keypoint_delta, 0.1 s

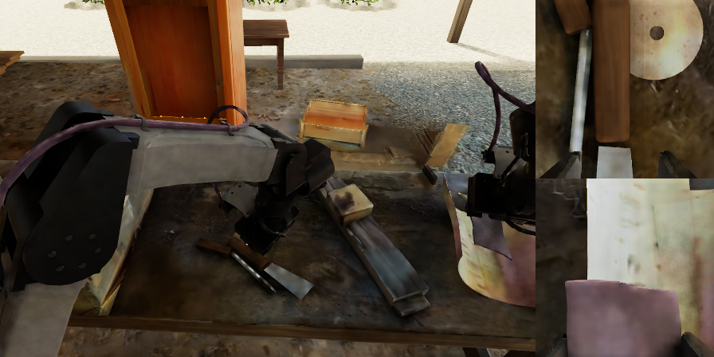R 390 408 417, 17 84 51, 96 -2 -28, 49. L -15 475 407, -16 95 28, 63 -12 77, 34. Camera 558, 0 62 78, 100 0 0

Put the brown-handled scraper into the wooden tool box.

R547517494547488504463490528 L501501500499500504493500498
